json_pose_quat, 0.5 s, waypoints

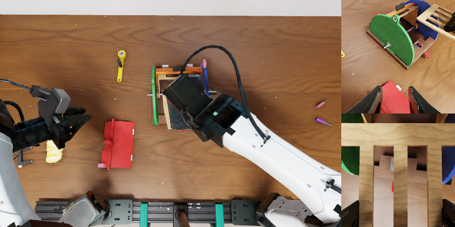R 277 -13 172, 41 11 -90, 15 -99 -5, 71. L 244 256 234, 51 -68 -53, -69 -69 21, 25. Camera 63 34 786, 32 0 -95, 1 -100 0
{"right": {"position": [0.277, -0.013, 0.172], "rotation": [0.043, -0.973, -0.070, -0.214], "gripper": 0.071}, "left": {"position": [0.244, 0.256, 0.234], "rotation": [0.270, 0.827, -0.290, 0.400], "gripper": 0.025}}

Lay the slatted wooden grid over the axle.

{"right": {"position": [0.307, 0.001, 0.119], "rotation": [0.011, -0.974, -0.031, -0.225], "gripper": 0.060}, "left": {"rotation": [0.270, 0.826, -0.290, 0.401]}}
